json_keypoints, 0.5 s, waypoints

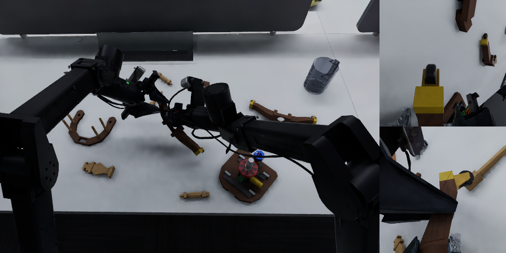R 436 75 104, 44 80 -41, 41 -58 -70, 25. L 471 96 99, 13 -72 -68, 24 -64 73, 35. Camera 4 4 707, 54 2 -84, -1 -100 -3
{"right": {"points": [383.6, -20.8, 152.9, 427.1, 88.3, 119.6, 445.5, 61.8, 87.7]}, "left": {"points": [455.4, 182.8, 180.0, 477.5, 78.3, 118.7, 464.0, 113.6, 78.5]}}

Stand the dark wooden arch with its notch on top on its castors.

{"right": {"points": [384.0, -21.1, 152.7, 432.2, 80.9, 110.6, 440.5, 69.2, 96.6]}, "left": {"points": [455.9, 179.6, 176.0, 477.7, 74.9, 114.7, 464.1, 110.9, 74.0]}}
